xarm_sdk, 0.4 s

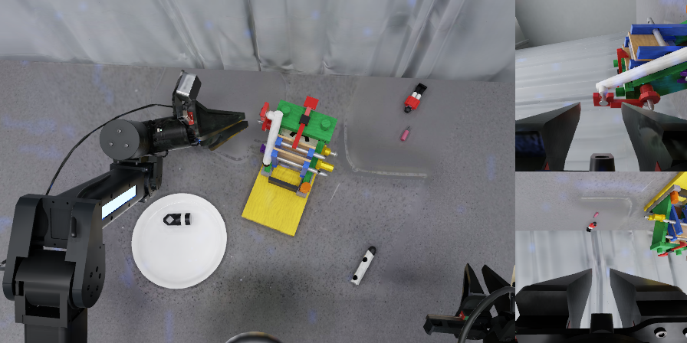R 249 -279 277, 80 -9 -59, 10 99 -1, 20. L 509 24 194, 12 -99 10, 16 -8 -98, 46. Camera 235 0 768, 31 -1 -95, -2 -100 0
right.set_servo_cartesian([249.4, -279.2, 276.7, -179.2, 53.6, 174.8])
right.set_gripper_position(207)
left.set_servo_cartesian([508.8, 24.4, 194.2, -84.1, 8.6, -172.0])
left.set_gripper_position(467)

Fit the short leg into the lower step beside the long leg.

right.set_servo_cartesian([257.5, -274.3, 262.3, -166.3, 47.7, 193.3])
right.set_gripper_position(423)
left.set_servo_cartesian([521.7, 36.1, 234.0, -83.7, 11.3, -165.8])
left.set_gripper_position(471)
